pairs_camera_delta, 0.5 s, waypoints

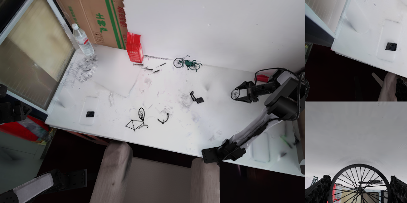R 495 -43 906, -63 16 76, -15 94 -32, 67. L -513 36 581, -5 -7 100, 99 -14 4, 94. Camera 854, 0 -39 -92

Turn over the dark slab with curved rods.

R: position x=-17 y=+6 z=-7 rotation rx=-3.2 ry=-6.6 rz=+5.6 grip=+27 | L: position x=+0 y=+0 z=+0
